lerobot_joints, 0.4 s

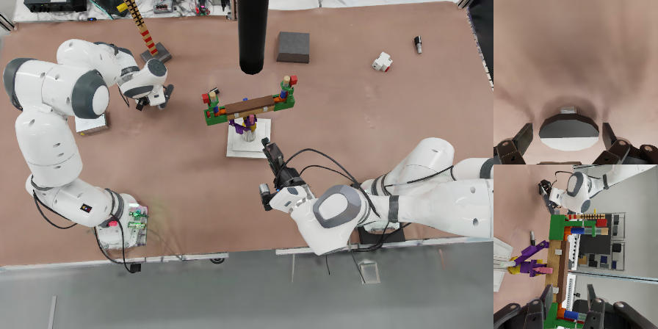R joints 53 -33 48 -151 -69 125 31, 115 -64 386, 90 36 -25, 21 14 97, 44. L joints -30 29 15 -129 48 150 49, 520 464 12, 17 46 -87, -94 34 0, 84. Camera -177 11 1164, 29 -1 -96, -6 -100 0
{"right_j1.pos": 52.8, "right_j2.pos": -33.3, "right_j3.pos": 47.5, "right_j4.pos": -150.9, "right_j5.pos": -68.7, "right_j6.pos": 125.0, "right_j7.pos": 31.0, "right_grip.pos": 52, "left_j1.pos": -30.4, "left_j2.pos": 28.9, "left_j3.pos": 14.6, "left_j4.pos": -128.6, "left_j5.pos": 48.0, "left_j6.pos": 149.7, "left_j7.pos": 49.0, "left_grip.pos": 100}

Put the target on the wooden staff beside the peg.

{"right_j1.pos": 52.8, "right_j2.pos": -33.3, "right_j3.pos": 47.5, "right_j4.pos": -150.9, "right_j5.pos": -68.7, "right_j6.pos": 125.0, "right_j7.pos": 31.0, "right_grip.pos": 53, "left_j1.pos": -30.5, "left_j2.pos": 28.5, "left_j3.pos": 14.6, "left_j4.pos": -128.9, "left_j5.pos": 48.1, "left_j6.pos": 149.6, "left_j7.pos": 49.0, "left_grip.pos": 95}
